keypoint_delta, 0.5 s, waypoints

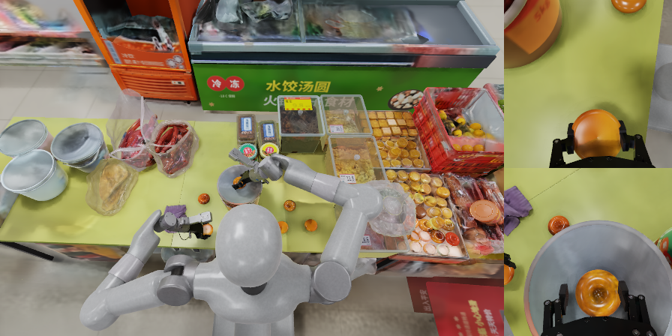R -69 1070 588, -53 81 25, 52 8 85, 63. L -229 1234 410, 54 83 16, 23 4 -97, 52. Camera 1284, -1 85 52, 100 1 0

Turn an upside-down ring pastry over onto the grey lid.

R535487524443392426417488416 L504466490532451588547444506
